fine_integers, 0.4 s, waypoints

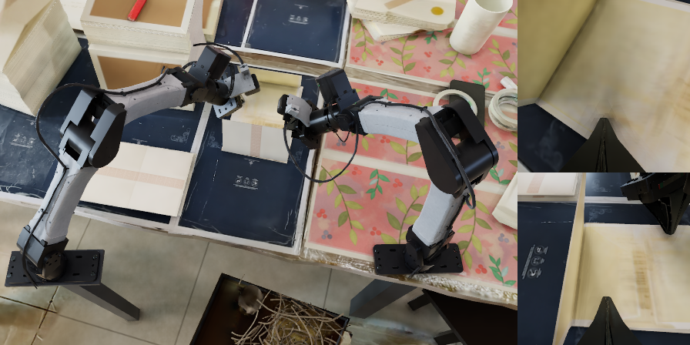R 304 -119 71, 12 74 -66, 99 -17 -1, 0. L 438 -11 18, 32 -54 -78, -94 -30 -18, 0. Camera -256 -29 1026, 43 -2 -90, -3 -100 1
30416,-11937,7076,-18811,-15846,-8440,0,43760,-1060,1820,21744,-16839,9057,0

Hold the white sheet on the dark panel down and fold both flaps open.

24203,-9733,8013,-19282,-15529,-8651,0,43473,-834,1219,21899,-16786,8727,0
